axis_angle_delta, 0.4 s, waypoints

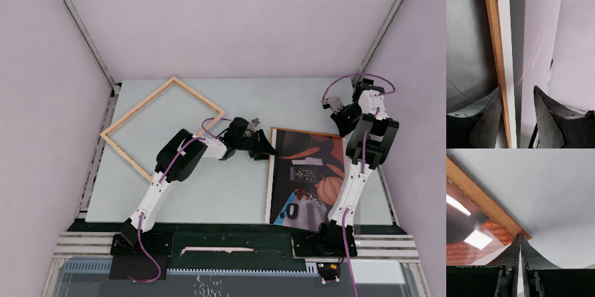R 445 -458 18, 12 19 -97, 70 -71 -5, 0. L 348 -167 24, 10 -93 -37, -5 -37 93, 33. Camera -156 -8 970, 49 4 -87, 1 -100 -4

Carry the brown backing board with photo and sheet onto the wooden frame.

right position: -0.1 0.2 0.9; rotation: -0.23 -0.95 0.22 2.2
left position: 0.1 0.1 -0.4; rotation: 0.00 0.62 0.78 1.7; gripper: 0.0
